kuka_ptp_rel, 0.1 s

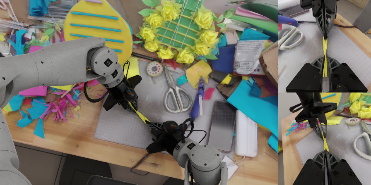R joints -121 -87 85 -117 -18 32 51, 286 1 27, 42 69 -59, 70 -66 -27, 0. L joints 20 -51 18 -82 -25 -6 -55, 321 51 13, -31 -48 -82, -84 54 0, 6. Camera 103 -9 1058, 26 6 -96, 22 -98 0

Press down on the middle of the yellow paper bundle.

R: PTP_REL {A1 0.14, A2 0.00, A3 0.03, A4 0.38, A5 0.07, A6 -0.23, A7 -0.06}
R: GRIP(0.5)
L: GRIP(0.0)
